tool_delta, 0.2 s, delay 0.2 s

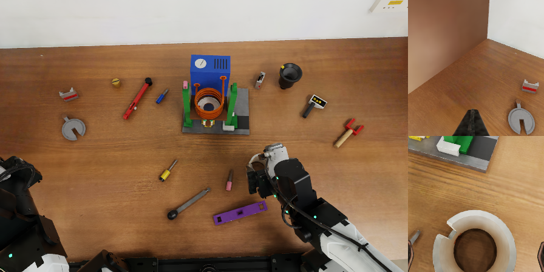R 172 707 197, -21 69 70, 96 1 28, 94. L -425 529 158, -64 30 71, 74 0 67, 2. Camera 787, 1 93 37, 100 -1 0

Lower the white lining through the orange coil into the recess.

R492501516500497499500 L500500500500500500501
